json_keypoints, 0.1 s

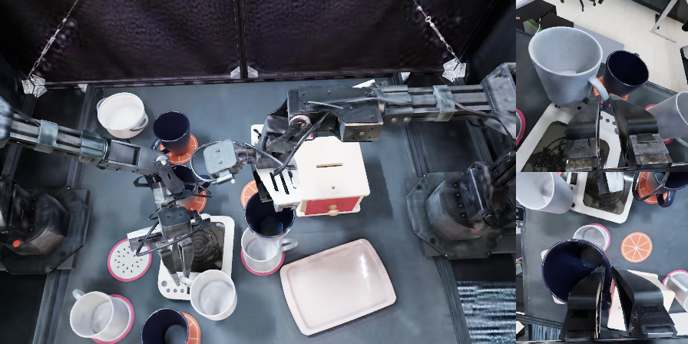R -21 -35 224, -13 24 -96, 97 21 -8, 7. L -142 125 118, -86 -17 -48, -33 91 26, 7. Camera -285 -27 839, 45 0 -89, -3 -100 -2
{"right": {"points": [-5.8, -62.9, 339.9, -34.4, -37.4, 225.4, -7.9, -31.7, 223.3]}, "left": {"points": [-38.4, 145.4, 176.1, -145.9, 137.3, 121.7, -137.1, 112.8, 114.6]}}

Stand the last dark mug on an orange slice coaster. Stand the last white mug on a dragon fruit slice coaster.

{"right": {"points": [25.4, -65.1, 333.7, -1.8, -38.0, 219.6, 17.6, -33.6, 217.8]}, "left": {"points": [-13.8, 160.4, 185.6, -121.2, 153.0, 131.6, -115.6, 134.4, 126.8]}}
